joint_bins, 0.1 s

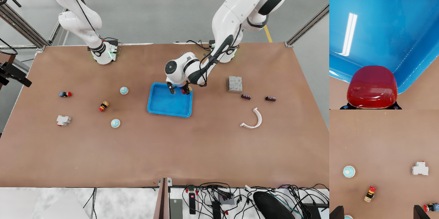R joints 2 -4 -3 -90 -1 94 4, 563 -545 521, 14 -2 -99, -8 -100 0, 88. L joints -26 27 -25 -113 21 114 7, 365 182 95, -13 38 -91, -94 -35 -1, 35. Camera 816 24 948, -33 -1 -94, 0 100 -1

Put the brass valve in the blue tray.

128 128 128 128 128 128 128 255 126 134 129 132 130 130 127 0
